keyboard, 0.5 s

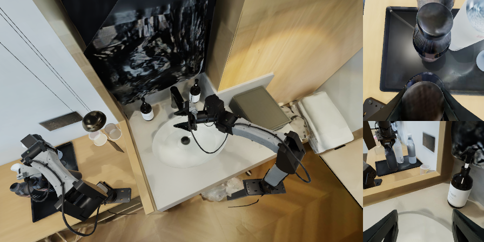R -21 713 381, -97 22 0, 0 1 100, 60. L -576 808 155, -42 87 -24, -49 1 87, 35. Camera 889, 0 89 46, 100 0 0

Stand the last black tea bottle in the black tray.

L> a6 f11 w3 x35
